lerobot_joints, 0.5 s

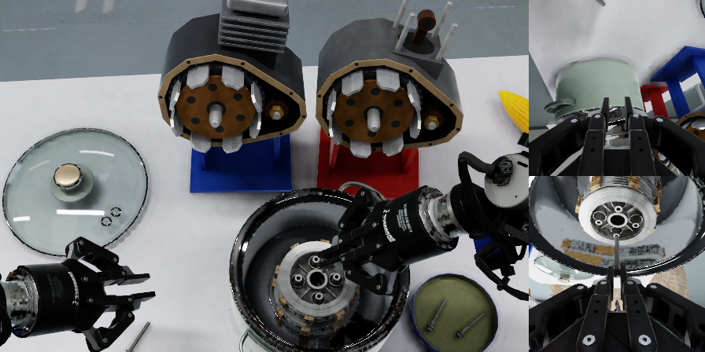R joints 79 -28 2 80 55 -21 -44, 360 -8 178, -3 64 -77, -99 -11 -6, 10. L joints -32 69 -32 -103 -46 8 35, 321 227 161, 33 -61 -72, 93 34 14, 21. Camera 96 67 902, 46 1 -89, 3 -100 0
{"right_j1.pos": 78.6, "right_j2.pos": -27.7, "right_j3.pos": 2.2, "right_j4.pos": 80.5, "right_j5.pos": 54.6, "right_j6.pos": -21.4, "right_j7.pos": -44.2, "right_grip.pos": 11, "left_j1.pos": -32.4, "left_j2.pos": 68.5, "left_j3.pos": -32.4, "left_j4.pos": -103.4, "left_j5.pos": -46.3, "left_j6.pos": 7.6, "left_j7.pos": 34.8, "left_grip.pos": 24}

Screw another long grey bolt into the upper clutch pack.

{"right_j1.pos": 90.3, "right_j2.pos": -25.1, "right_j3.pos": -15.8, "right_j4.pos": 76.1, "right_j5.pos": 69.8, "right_j6.pos": -13.3, "right_j7.pos": -43.6, "right_grip.pos": 0, "left_j1.pos": -34.6, "left_j2.pos": 67.4, "left_j3.pos": -29.3, "left_j4.pos": -103.0, "left_j5.pos": -26.1, "left_j6.pos": -1.4, "left_j7.pos": 35.4, "left_grip.pos": 25}
